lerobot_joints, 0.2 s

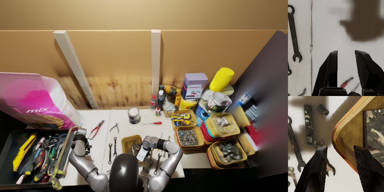R joints -108 -57 110 -16 23 -6 59, 199 -74 113, -23 12 -97, 47 88 0, 33. L joints -115 73 -133 38 85 -83 35, 206 336 132, -18 -4 -98, -18 98 -1, 22. Camera -50 -61 1051, 66 0 -75, 3 -100 2
{"right_j1.pos": -108.2, "right_j2.pos": -57.1, "right_j3.pos": 109.9, "right_j4.pos": -16.2, "right_j5.pos": 23.2, "right_j6.pos": -5.8, "right_j7.pos": 58.6, "right_grip.pos": 40, "left_j1.pos": -114.6, "left_j2.pos": 73.4, "left_j3.pos": -133.3, "left_j4.pos": 38.1, "left_j5.pos": 84.5, "left_j6.pos": -83.0, "left_j7.pos": 34.8, "left_grip.pos": 26}

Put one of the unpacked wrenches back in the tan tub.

{"right_j1.pos": -109.0, "right_j2.pos": -67.8, "right_j3.pos": 114.2, "right_j4.pos": -27.8, "right_j5.pos": 17.0, "right_j6.pos": -3.6, "right_j7.pos": 56.4, "right_grip.pos": 37, "left_j1.pos": -114.6, "left_j2.pos": 73.4, "left_j3.pos": -133.3, "left_j4.pos": 38.1, "left_j5.pos": 84.5, "left_j6.pos": -83.0, "left_j7.pos": 34.8, "left_grip.pos": 25}
